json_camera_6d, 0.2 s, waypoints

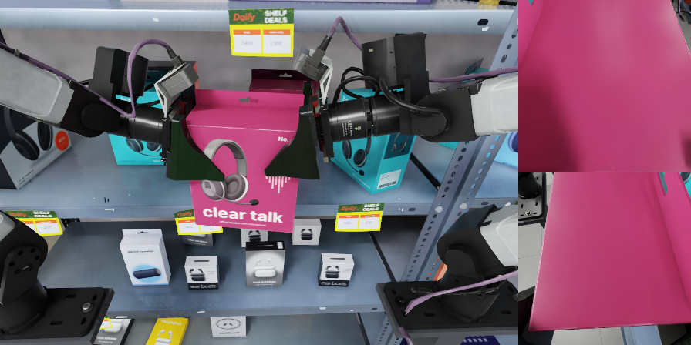R 28 -32 484, -96 12 27, 16 -53 83, 87. L -61 -22 506, 98 21 3, -10 56 -83, 75. Camera 424, 1 -84 -55
{"right": {"position": [0.028, -0.032, 0.484], "rotation": [-0.241, -0.840, -0.486, 0.165, -0.529, 0.833], "gripper": 0.087}, "left": {"position": [-0.061, -0.022, 0.506], "rotation": [0.192, -0.804, -0.563, -0.098, 0.555, -0.826], "gripper": 0.075}}

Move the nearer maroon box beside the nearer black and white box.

{"right": {"position": [0.044, -0.016, 0.482], "rotation": [-0.286, -0.839, -0.463, 0.112, -0.509, 0.854], "gripper": 0.087}, "left": {"position": [-0.061, -0.023, 0.504], "rotation": [0.185, -0.803, -0.567, -0.110, 0.556, -0.824], "gripper": 0.035}}
